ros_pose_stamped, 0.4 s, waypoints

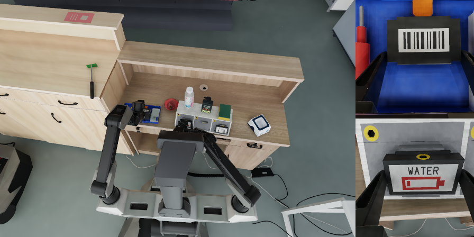R 440 -37 51, 94 -14 -33, -15 -99 0, 76. L 523 248 19, 67 -3 -74, -5 -100 0, 80. Camera -152 -27 1104, 51 3 -86, 6 -100 -1
right_pose: {position: {x: 0.4398, y: -0.0374, z: 0.0509}, orientation: {x: 0.812, y: -0.061, z: 0.579, w: 0.042}}
right_gripper: {position: 0.0758}
left_pose: {position: {x: 0.5230, y: 0.2480, z: 0.0186}, orientation: {x: 0.932, y: -0.023, z: 0.361, w: 0.006}}
left_gripper: {position: 0.0802}

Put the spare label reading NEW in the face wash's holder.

right_pose: {position: {x: 0.4379, y: -0.0380, z: 0.0445}, orientation: {x: 0.812, y: -0.063, z: 0.579, w: 0.044}}
right_gripper: {position: 0.0348}
left_pose: {position: {x: 0.5237, y: 0.2481, z: 0.0168}, orientation: {x: 0.932, y: -0.023, z: 0.362, w: 0.007}}
left_gripper: {position: 0.0347}
